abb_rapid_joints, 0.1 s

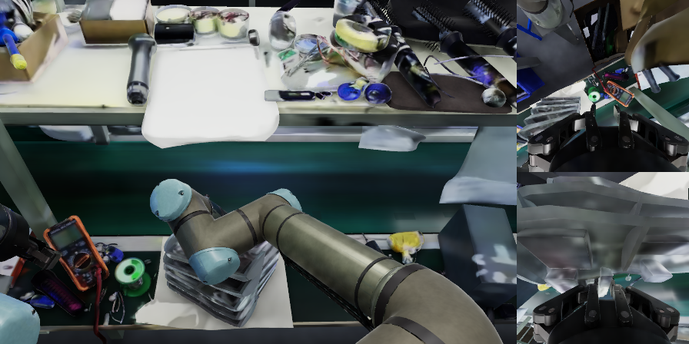R joints 121 -70 99 -124 -118 55, 515 17 153, 31 -36 -88, 45 87 -20, 25. L joints 73 -125 118 -103 -85 13, 360 358 351, 35 -1 -94, 45 88 16, 41. Camera -4 -4 952, 68 -3 -73, -2 -100 2
T_ROB_R: MoveAbsJ [121.2,-69.8,98.8,-124.2,-118.4,55.4], vmax, fine, tool0;
T_ROB_R: g_MoveTo 25.3;
T_ROB_L: MoveAbsJ [72.7,-124.9,117.6,-102.5,-84.9,12.8], vmax, fine, tool0;
T_ROB_L: g_MoveTo 41.5;

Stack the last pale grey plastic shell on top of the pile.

T_ROB_R: MoveAbsJ [121.3,-70.0,99.0,-124.4,-118.4,55.5], vmax, fine, tool0;
T_ROB_R: g_MoveTo 41.1;
T_ROB_L: g_MoveTo 41.3;
